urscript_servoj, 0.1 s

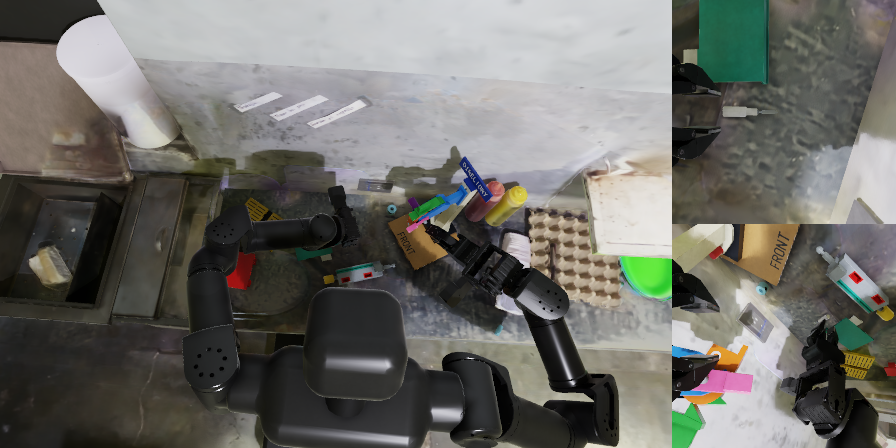R joints 23 -58 -17 -128 40 -32 38, 398 -220 286, 61 57 -56, 16 60 78, 42. L joints -67 22 -103 -89 151 -5 70, 440 26 58, 15 5 -99, 33 -95 0, 29. Camera 37 29 1284, 34 2 -94, 8 -100 1
servoj([0.4083, -1.0184, -0.3052, -2.2376, 0.7010, -0.5668, 0.6701]) # right
rq_move(155) # right
servoj([-1.1684, 0.3926, -1.7962, -1.5527, 2.6314, -0.0923, 1.2253]) # left
rq_move(186) # left

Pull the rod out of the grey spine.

servoj([0.3030, -0.9867, -0.1378, -2.0997, 0.5817, -0.5576, 0.7177]) # right
rq_move(154) # right
rq_move(184) # left
